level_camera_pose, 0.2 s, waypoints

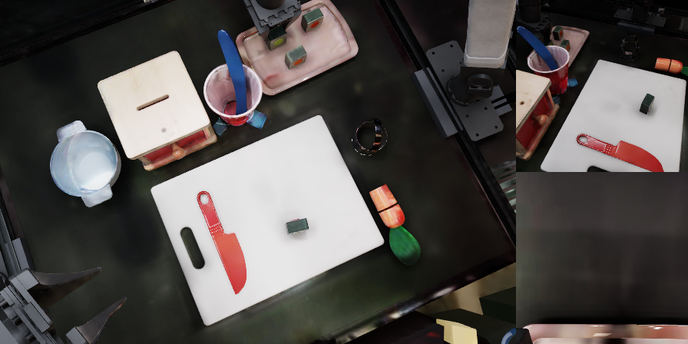R 30 708 417, -12 97 22, 89 1 47, 34. L -184 489 -50, 63 49 60, 69 -1 -72, 45. Camera 735, 0 98 19, 100 0 0
R508677354488597522589501547034 L454622237563549560569499428045

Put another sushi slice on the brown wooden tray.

R507677356487597523589501545000 L454622237563549560570499428045
